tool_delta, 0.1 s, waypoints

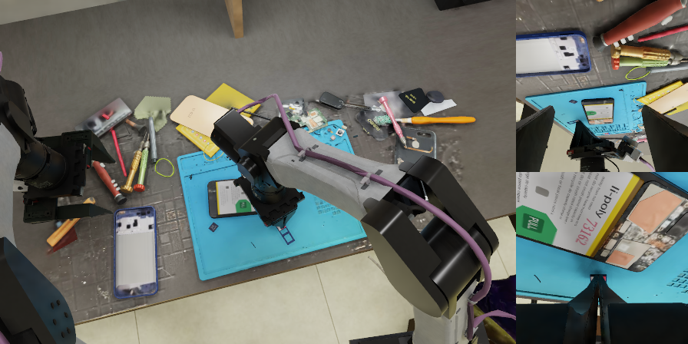R 37 792 212, 0 100 -1, 85 0 53, 0. L -254 705 247, 16 99 6, -6 -5 100, 86. Camera 809, 0 93 36, 100 0 0

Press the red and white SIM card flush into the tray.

R504500485501505500500 L500500500500501500501
